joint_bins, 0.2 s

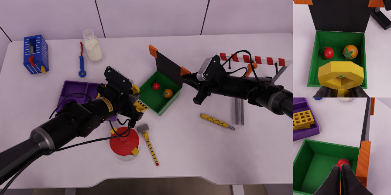R joints 7 102 -52 -85 -43 49, 387 -100 173, 45 76 -47, 86 -51 -1, 0. L joints -37 83 -50 0 11 1, 320 59 205, 58 -48 -65, -64 -77 0, 14. Camera -6 7 850, 44 2 -90, -1 -100 -3

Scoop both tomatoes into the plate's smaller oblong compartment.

127 129 127 129 127 127 0 127 141 116 124 128 131 0
